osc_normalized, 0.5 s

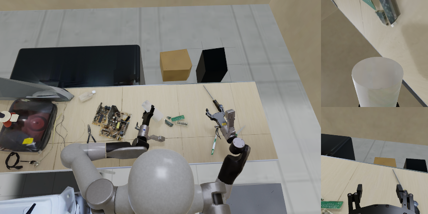R 461 -332 210, 93 26 -27, 27 -96 -1, 69. L 497 59 131, 96 -18 -24, -8 63 -77, 62. Camera 67 -2 1179, 39 -1 -92, -1 -100 1

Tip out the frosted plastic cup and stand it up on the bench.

[0.000, 0.000, 0.000, 0.000, 0.000, 0.000, -1.00, -0.363, 0.074, -0.049, -0.616, 0.036, 0.302, 0.38]
